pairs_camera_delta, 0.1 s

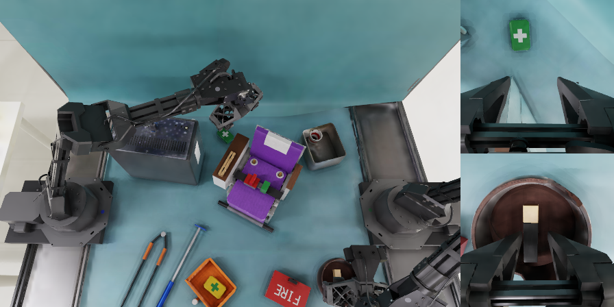R 300 347 742, -1 17 98, 100 1 0, 28. L 14 -106 821, -3 20 98, 77 -62 15, 53. Camera 860, 0 -42 -91

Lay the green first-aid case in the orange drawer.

R: position x=+0 y=-16 z=-37 rotation rx=-0.1 ry=+0.0 rz=+0.1 | L: position x=-13 y=+12 z=+54 rotation rx=-3.4 ry=-2.6 rz=+0.6 grip=+1
